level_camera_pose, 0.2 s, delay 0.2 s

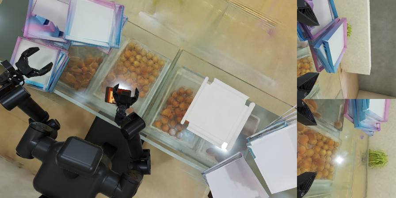R -123 1259 141, 10 63 77, 97 11 -21, 103. L -534 1084 289, 70 29 65, 68 0 -73, 103. Camera 1325, 0 100 4, 100 0 0
R469815285510563577597511479103 L367771322570529565568500427103

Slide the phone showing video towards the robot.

R457819278511569572598503482103
